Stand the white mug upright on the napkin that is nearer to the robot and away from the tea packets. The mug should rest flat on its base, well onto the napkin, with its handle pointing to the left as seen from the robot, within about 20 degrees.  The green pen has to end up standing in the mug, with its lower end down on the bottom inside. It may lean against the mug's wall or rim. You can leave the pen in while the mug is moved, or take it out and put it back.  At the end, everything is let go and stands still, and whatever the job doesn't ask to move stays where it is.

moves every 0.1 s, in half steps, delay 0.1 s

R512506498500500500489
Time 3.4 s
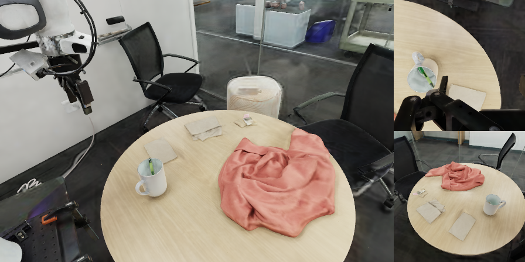C537 R407588400490599498427494568088e343487310

R522514495500498500489
R555536489501496497480
R586554484502494495489
R616580475502492495480
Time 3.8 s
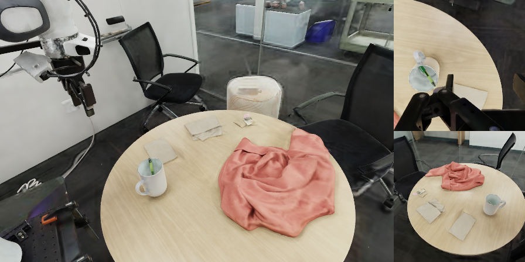C537 R412591399491600499427494568066e346487312

R633598473501490493489
R637612473499490494479
R635620477499490494489
R628628480499488494481
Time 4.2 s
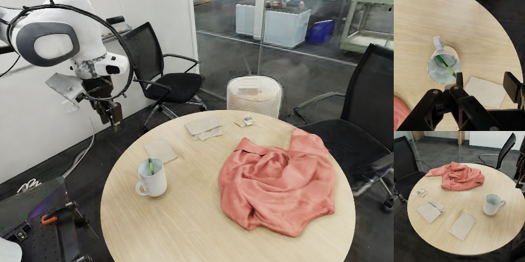C537 R431606394495600500425496566046e357487320

R625630484499488494491
R614630489499488494492
R605628494499488494500
R585614498500490496500
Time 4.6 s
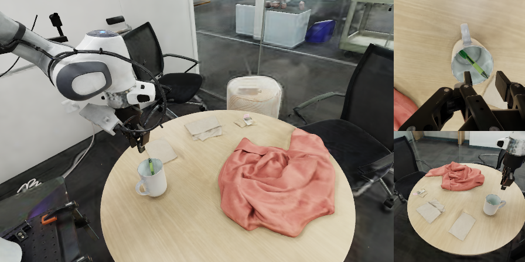C537 R446626391498600500422499563037e373490330

R571598501500490496500
R552570504499492498500
R541546505499494498500
R531522506
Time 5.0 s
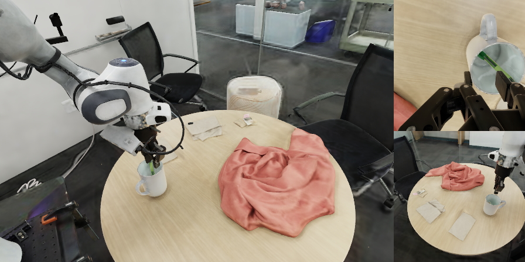C537 R453640390499600500421499561037e384494337

R525506505
R522498504
R519494501
R519496501
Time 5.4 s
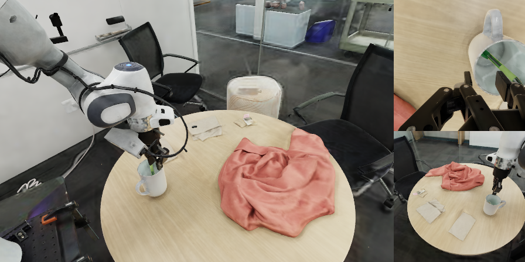C537 R454641391499600500420499560037e386496339

R513498500
R509500500
hold
hold
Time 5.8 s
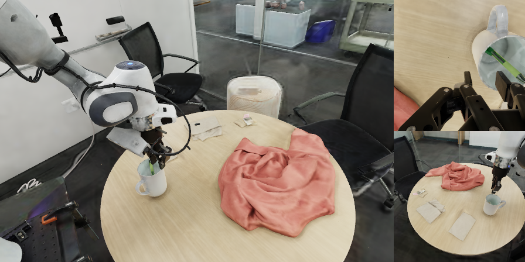C537 R456640391500600500420500559037e386496339

hold
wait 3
R496512497
R495524498
R492548497
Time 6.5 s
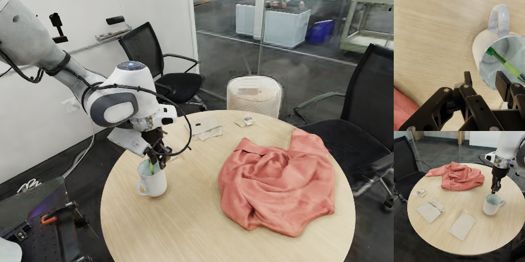C537 R456641390499600500420500559037e388497340

R493568499
R496574500
R496572500
R498552501
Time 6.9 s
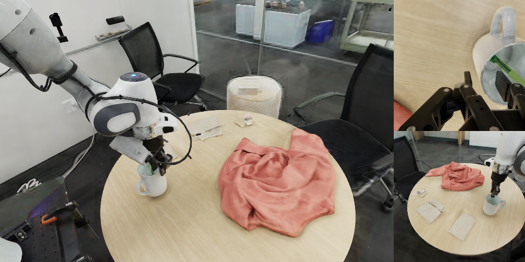C537 R454651390499600499419499559037e392500342

R502536504
R505516504
R507506505
R506500503
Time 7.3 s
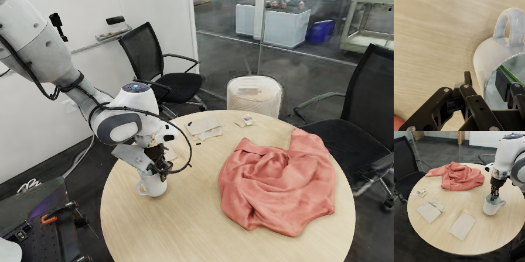C537 R454655390499600499419499559037e395502345

R505498504
hold
hold
hold
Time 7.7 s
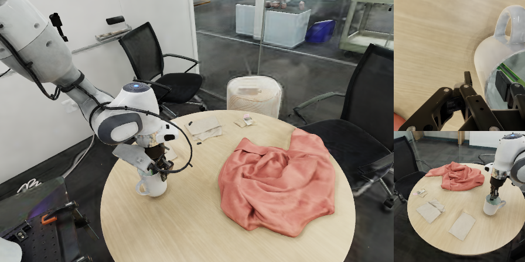C537 R455655390499600499419500559037e395503345

hold
hold
R497502499500502500464
R497502499500502500464
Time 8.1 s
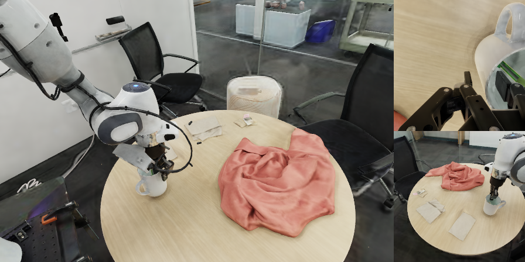C537 R455655390500600500419500559034e395503345

R497502499500502500466
R497500499500502500476
R497500499500502500486
R497500499500500500494
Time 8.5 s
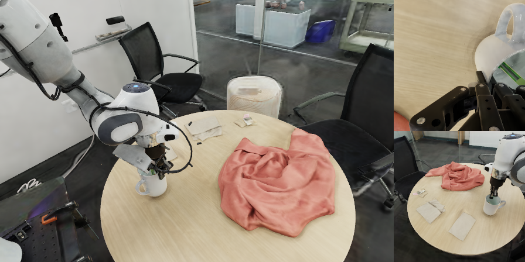C537 R455655390500600500419500559007e395503345

R497500499500500500494
R497500499500500500494
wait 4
R497490499
R497482499
R497464499
R496448497
R496434500500506500495
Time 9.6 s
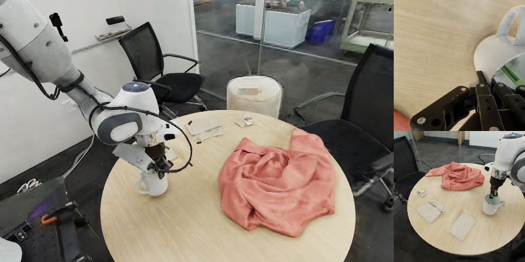C537 R455654391500600500419500559006e394502344

R492424502498510501495
R483430523500540500495
R472440542500568500495
R462454561501590502495
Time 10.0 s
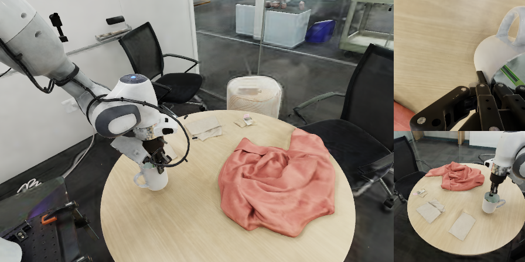C537 R455648393501600500431501572006e390500344

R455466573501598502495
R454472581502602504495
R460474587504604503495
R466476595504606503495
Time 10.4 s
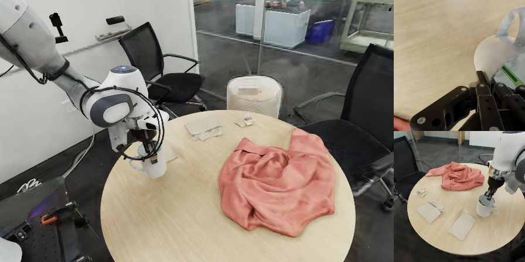C537 R447646404502600501475500597006e386499348

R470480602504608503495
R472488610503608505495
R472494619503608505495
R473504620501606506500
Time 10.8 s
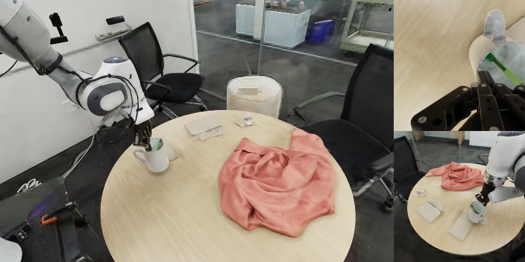C537 R441644420503600503530496595000e381501354

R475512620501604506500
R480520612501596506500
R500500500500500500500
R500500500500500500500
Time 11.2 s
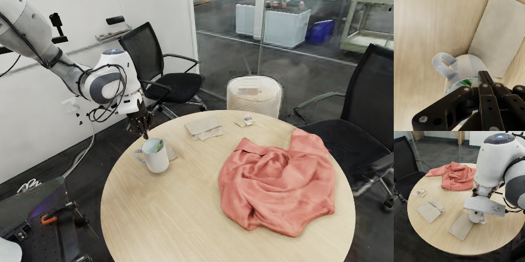C537 R437645435504600504567494574000e379504361

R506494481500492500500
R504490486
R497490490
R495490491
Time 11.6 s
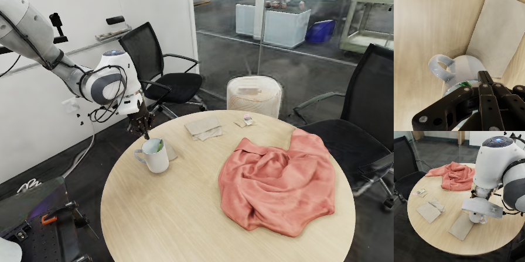C537 R438646434505600504567494574000e378504363

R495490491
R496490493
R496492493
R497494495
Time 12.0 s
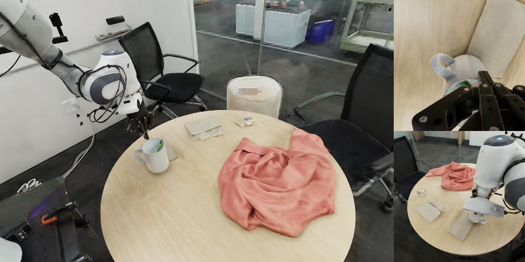C537 R438645433505600504565494576000e378504362

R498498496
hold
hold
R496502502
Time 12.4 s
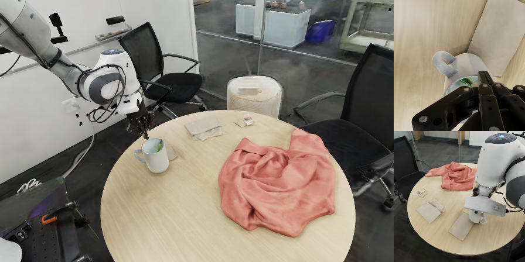C537 R438644432505600504564494576000e378503361

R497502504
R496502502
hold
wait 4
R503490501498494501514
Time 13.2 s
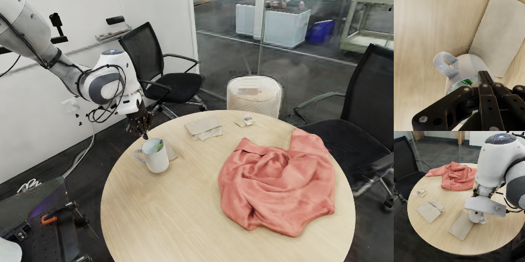C537 R437644432504600504564494576000e378503361

R504480500498486501512
R514462479496462502522
R525448457496442502512
R537452429495426503523
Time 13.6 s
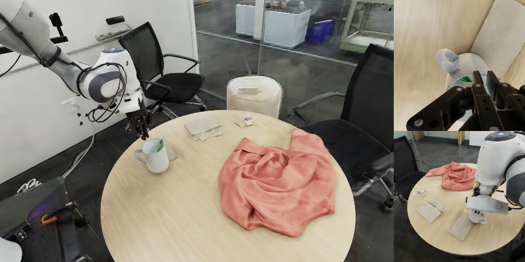C537 R438642430502600503553496585022e379502358

R544464407495418503514
R536486406494424501512
R526504416496432500500
R511516444496448500500
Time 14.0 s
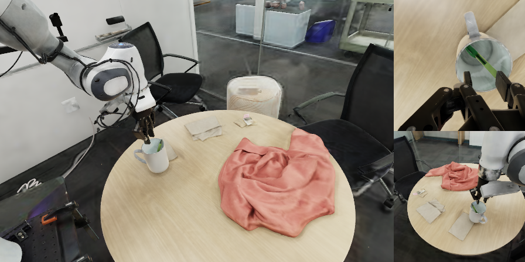C537 R446638418499600501518499598037e381499352

R501520468497462499500
R497514486499476498500
R498508496501486497500
R502506499500492496500
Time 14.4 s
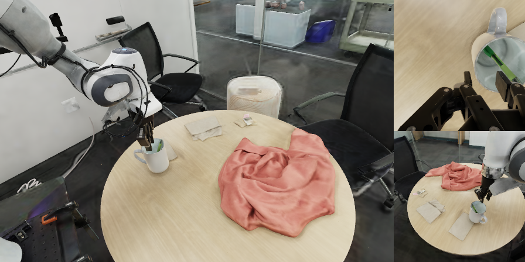C537 R445639414498600500503500600037e382499350

R504504498500496496500
R505504497
R505504497
R505504497
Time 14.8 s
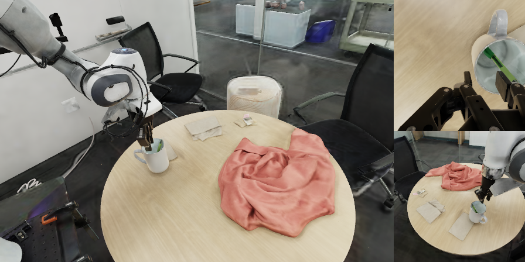C537 R445640414498600499502501600037e382499350

R504504498
R504502498
hold
hold
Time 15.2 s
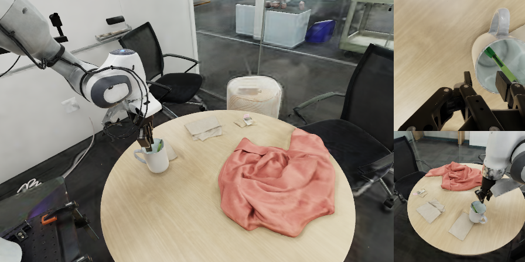C537 R445640414499600500501500600037e382499350

hold
R502512499
R500526500
R498550501
R498572501
R499576503
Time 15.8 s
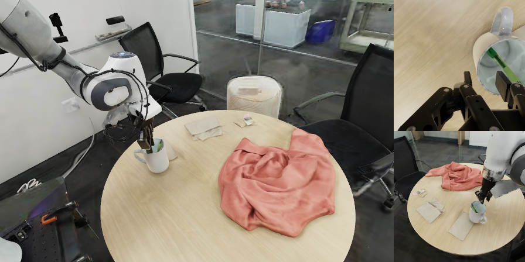C537 R445644413500600500501500600037e384500352

R498574505
R497556508
R499540512
R501522515
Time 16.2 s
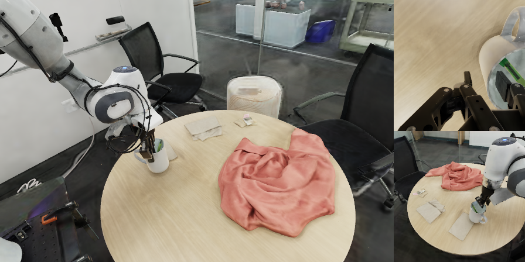C537 R445653412501600498501502600037e386504356

R501510515
R502506517
R502504517
R502504517
R502504517
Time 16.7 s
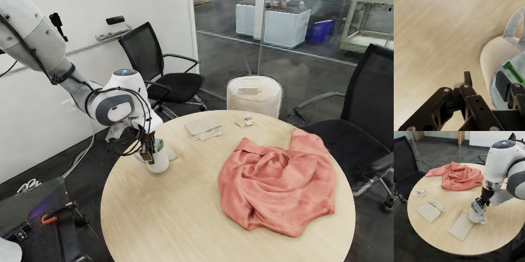C537 R445654412501600499501501600037e387504357

R503504514
R502506508
R502506504
hold
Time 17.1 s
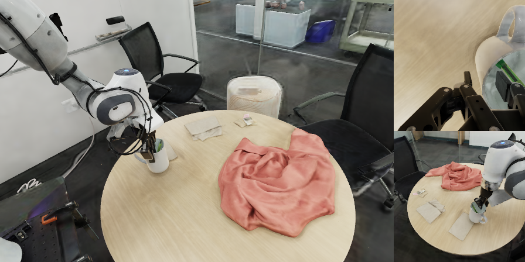C537 R445655414500600500502500600037e388505357

hold
hold
R496496497
R496496497
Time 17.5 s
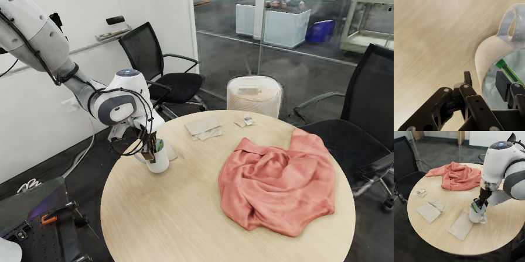C537 R445655414500600500502500600037e388506358

R496496497
R497496499
R499496498
R499496498
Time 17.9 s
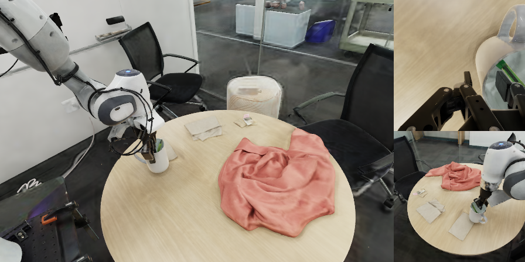C537 R445655414499600500502500600037e388506358

R499496498
R499496498
R499496498
R499496498
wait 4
R499500498500500500464
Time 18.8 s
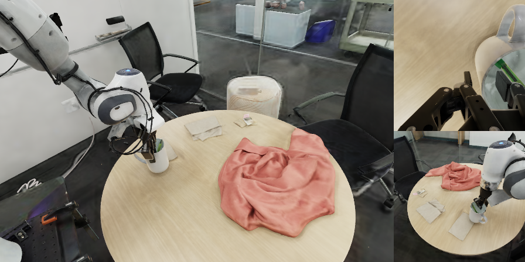C537 R445655414499600500502500600037e388505358

R499500498500500500464
R499500498500500500466
R499500498500500500476
R499500498500500500486
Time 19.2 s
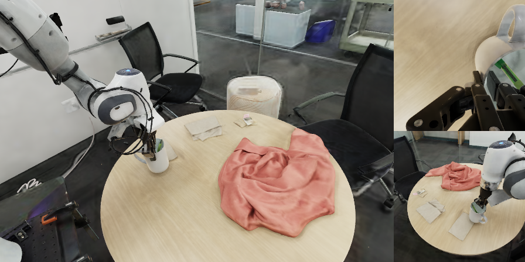C537 R445654414499600500502500600006e388505358

R499500498500500500494
R498504496500500500495
R498504496500500500495
R498504496
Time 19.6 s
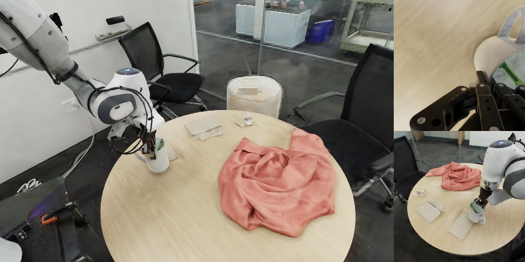C537 R445654414499600500502500600006e388505357

R498504496
R498504496
R499502498
R499494498
R499484498
R499466498
R500450500
R500434504500506500495
R500422513501510497495
R493430542503536496495
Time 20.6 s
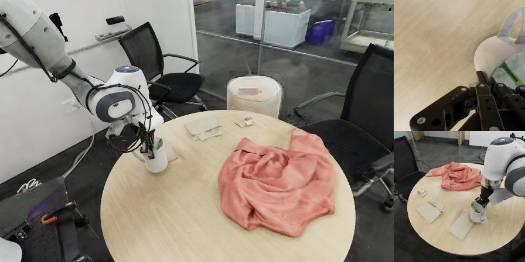C537 R445650413498600499503501600006e386503356

R483444570502560495495
R475462594502576495495
R475476611502584495495
R482486620503588496495
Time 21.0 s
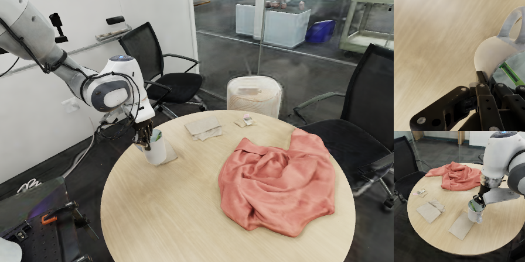C537 R439645421499600500534500594006e382502356

R493496624503588496495
R503506616501582497495
R509512611500576496495
R514516595500562496495
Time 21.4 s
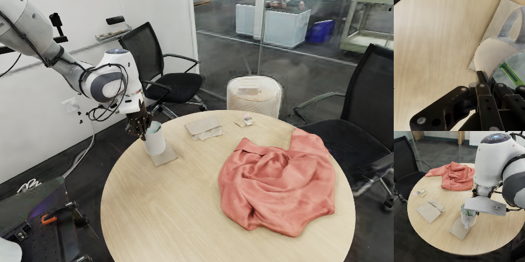C537 R435646435499600502569499572006e379505363

R514518583500552496495
R516514564500540496495
R517510550500530496495
R518500538502518495495
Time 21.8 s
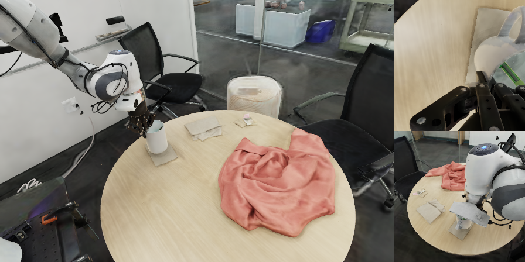C537 R434650441500600501583499556006e378509369

R518494534503512496495
R517488532503508496495
R517486532503506496495
R515486533503506496495
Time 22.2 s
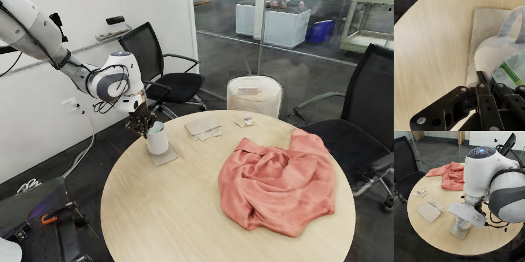C537 R435651442500600501584499554006e378510370

R514488531503506496495
R512490527
R507494517
R502500508
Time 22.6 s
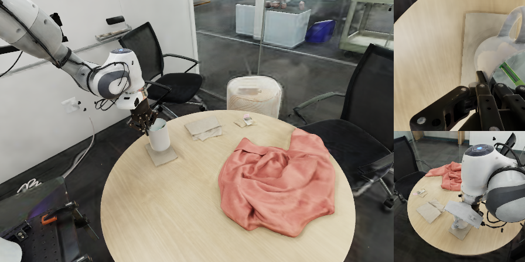C537 R437649445502600503586497552006e378511371

hold
hold
hold
hold
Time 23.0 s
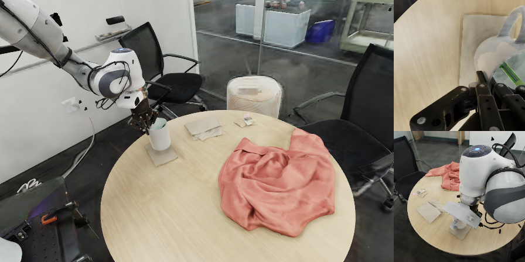C537 R437649446502600502586497551006e378511372

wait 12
R495502496
R494506492
R493508490
R492512489
R492518489
R493518490
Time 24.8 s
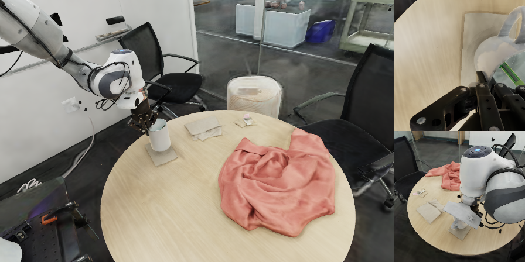C537 R436650445501600501586498551006e378511372

R494520494
R496524497
R500524500
R501528502
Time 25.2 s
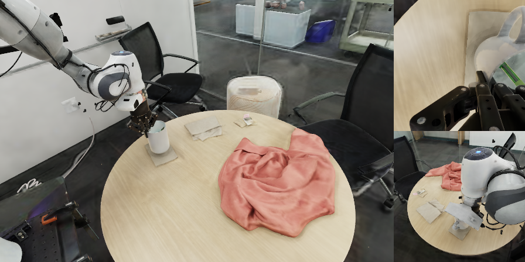C537 R435651444501600501586499551006e378512372

R504532503
R504532503
R504532503
R504532503
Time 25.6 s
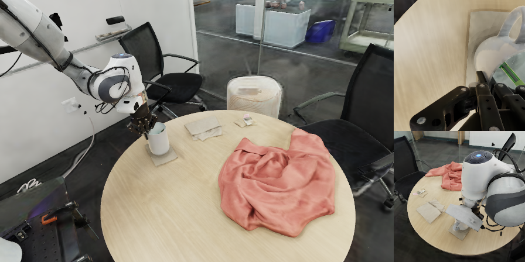C537 R435654443501600501586499551006e378513373

R506530503
R505536502
R505540502
R504544500
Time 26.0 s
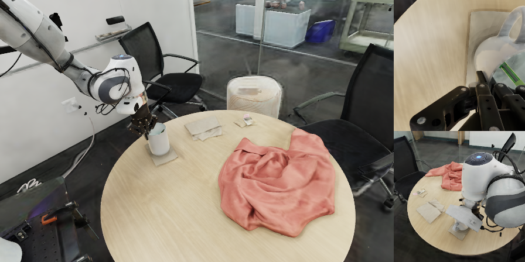C537 R435654444501600501586498550006e378513373

R500500500500500500495
hold
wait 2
R500500500500500500531
R500500500500500500531
